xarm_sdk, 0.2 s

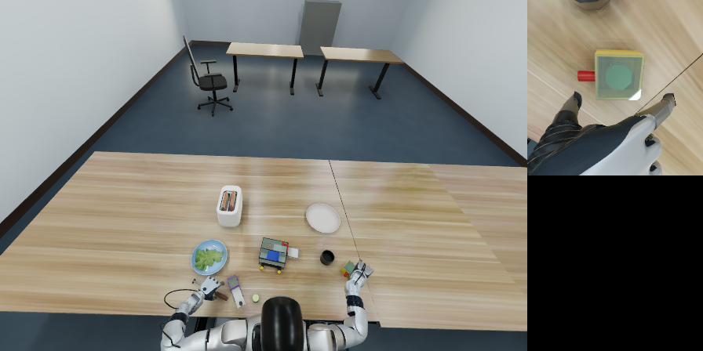R 303 -430 81, 4 -4 -100, 72 -69 6, 86, tips 17 49 137, 21 156 125, -5 80 89, -20 82 88, -33 86 82. L 175 262 59, -4 -27 -96, 92 -39 7, 53, tips -8 66 135, -10 136 132, 7 81 87, 20 83 85, 34 87 79. Camera -50 65 1147, 68 1 -74, 6 -100 3
right.set_servo_cartesian([302.9, -429.5, 80.9, 176.5, 0.0, 46.0])
right.set_gripper_position(792)
right.move_thumb(17.5, 48.7, 136.7)
right.move_index(20.9, 156.1, 125.3)
right.move_middle(-5.3, 79.5, 89.2)
right.move_ring(-19.7, 81.9, 87.6)
right.move_little(-33.4, 85.6, 81.9)
left.set_servo_cartesian([174.7, 262.1, 59.0, 175.8, 15.4, 66.1])
left.set_gripper_position(484)
left.move_thumb(-8.4, 66.4, 135.3)
left.move_index(-10.3, 135.5, 132.1)
left.move_middle(6.8, 81.0, 87.0)
left.move_ring(20.2, 82.7, 84.8)
left.move_little(34.1, 87.2, 78.7)

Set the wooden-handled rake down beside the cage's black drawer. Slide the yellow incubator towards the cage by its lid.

right.set_servo_cartesian([302.1, -430.5, 81.6, 176.5, 0.5, 46.0])
right.set_gripper_position(817)
right.move_thumb(17.4, 48.7, 136.8)
right.move_index(20.7, 155.7, 125.6)
right.move_ring(-19.7, 81.9, 87.7)
left.set_servo_cartesian([173.7, 267.7, 56.9, 175.0, 16.1, 68.9])
left.set_gripper_position(298)
left.move_thumb(-6.5, 71.7, 134.2)
left.move_index(-7.9, 128.3, 132.6)
